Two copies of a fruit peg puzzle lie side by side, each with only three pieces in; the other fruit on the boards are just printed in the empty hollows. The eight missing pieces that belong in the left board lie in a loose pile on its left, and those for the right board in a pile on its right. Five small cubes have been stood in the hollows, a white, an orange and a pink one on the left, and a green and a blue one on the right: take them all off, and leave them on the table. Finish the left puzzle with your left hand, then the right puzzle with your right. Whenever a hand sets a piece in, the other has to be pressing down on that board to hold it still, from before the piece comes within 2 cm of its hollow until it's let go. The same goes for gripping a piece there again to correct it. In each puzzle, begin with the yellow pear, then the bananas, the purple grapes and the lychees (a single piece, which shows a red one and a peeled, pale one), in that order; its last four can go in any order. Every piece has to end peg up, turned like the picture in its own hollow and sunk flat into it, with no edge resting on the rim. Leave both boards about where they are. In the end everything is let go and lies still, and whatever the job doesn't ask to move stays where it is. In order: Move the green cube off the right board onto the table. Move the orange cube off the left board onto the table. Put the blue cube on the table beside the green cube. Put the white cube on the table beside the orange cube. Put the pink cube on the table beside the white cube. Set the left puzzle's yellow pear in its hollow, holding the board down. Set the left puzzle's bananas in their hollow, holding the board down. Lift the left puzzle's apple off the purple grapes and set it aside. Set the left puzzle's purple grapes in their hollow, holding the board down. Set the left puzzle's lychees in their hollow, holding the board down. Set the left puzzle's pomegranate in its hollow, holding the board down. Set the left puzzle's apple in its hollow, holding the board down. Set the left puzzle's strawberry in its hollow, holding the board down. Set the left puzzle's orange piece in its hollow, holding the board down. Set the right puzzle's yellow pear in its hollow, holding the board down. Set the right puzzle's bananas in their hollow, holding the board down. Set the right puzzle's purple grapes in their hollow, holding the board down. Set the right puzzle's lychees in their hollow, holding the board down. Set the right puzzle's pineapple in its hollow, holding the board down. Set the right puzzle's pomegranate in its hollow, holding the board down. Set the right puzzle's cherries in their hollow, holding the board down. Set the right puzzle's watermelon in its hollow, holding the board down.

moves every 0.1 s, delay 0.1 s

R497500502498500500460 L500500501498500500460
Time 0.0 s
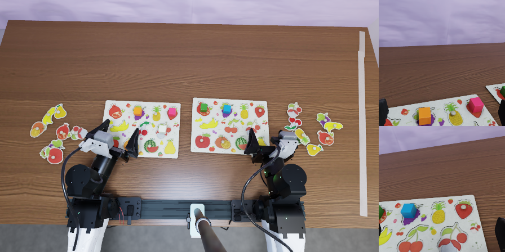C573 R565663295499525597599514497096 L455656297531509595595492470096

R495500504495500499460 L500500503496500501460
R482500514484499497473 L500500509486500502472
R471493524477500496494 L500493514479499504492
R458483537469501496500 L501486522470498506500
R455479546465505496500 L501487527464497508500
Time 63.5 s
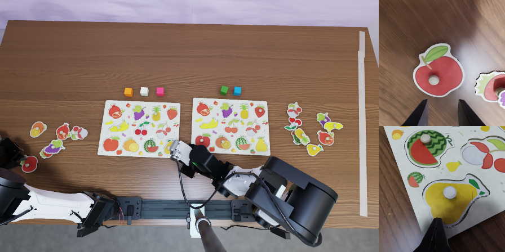C573 R492696282430561537546499589000 L365687274496600498568505573027

R511516492495500493500 L548497534487546510500
R511516492495500493500 L533499528489539511500
R511516492495500493500 L513501517494524510500
R511516492495500493500 L502503509497514508500
R511516492495500493500 L496501505500506506500
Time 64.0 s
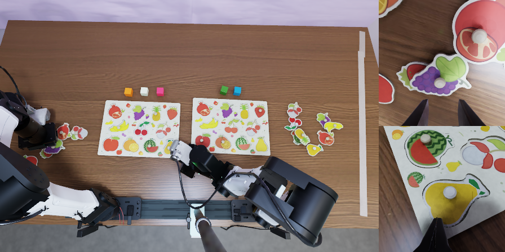C573 R492696282430561537546499589000 L384689287485598488595518526027

R511516492495500493500 L495500504500503505500
R511516492495500493500 L496499503501502504500
R511516492495500493500 L498499502501501503500
R511516492495500493500 L499499501
R511516492495500493500 L499497502
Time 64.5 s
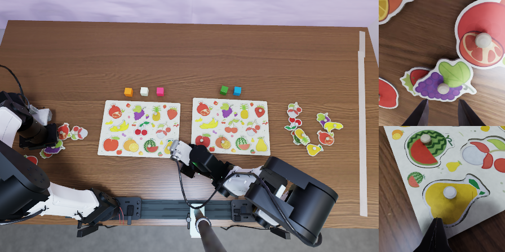C573 R492696282430561537546499589000 L383690287482598489595520524027

R511516492495500493500 L500497502
R511516492495500493500 L500497502
R511516492495500493500 L500497501
R511516492495500493500 L500497501
R511516492495500493500 L500496502
R511516492495500493500 L500496502
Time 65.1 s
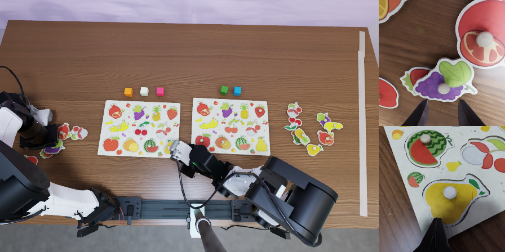C573 R492696282430561537546499589000 L383690287482598488595521524027

R511516492495500493500 L500496502
R511516492495500493500 L499497501
R511516492495500493500
R511516492495500493500
R511516493495500493500
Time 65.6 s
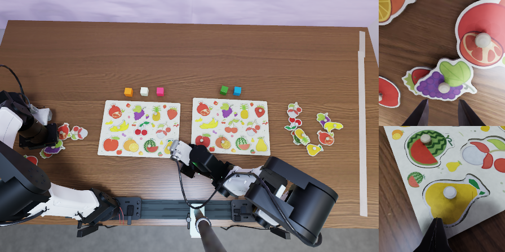C573 R492696282430561537546499589000 L383689287481597489595521523027

R511516492495500493500 L499504499498505500500
R511516492495500493500 L498508498497510499500
R511516492495500493500 L498512497497510499500
R511516492495500493500 L499516497497508499500
R511516492495500493500 L499518497498505498500
R511516492495500493500 L499518498498503498500
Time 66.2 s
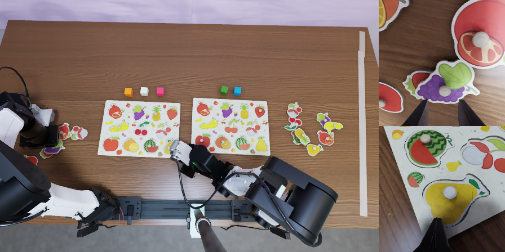C573 R492696282430561537546499589000 L382690287479597490596522515027

R511516492495500493500 L499517499498502498500
R511516492495500493500 L499516499
R511516492495500493500 L500514498
R511516492495500493500 L501512497
R511516492495500493500 L501511496
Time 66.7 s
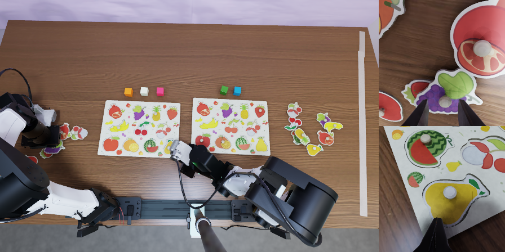C573 R492696282430561537546499589000 L382693288479597490597523513027

R511516492495500493500 L502511496498500498500
R511516492495500493500 L502511495498500498500
R511516492495500493500 L502510495498500498500
R511516492495500493500 L501508496498500498500
R511516492495500493500 L500505498
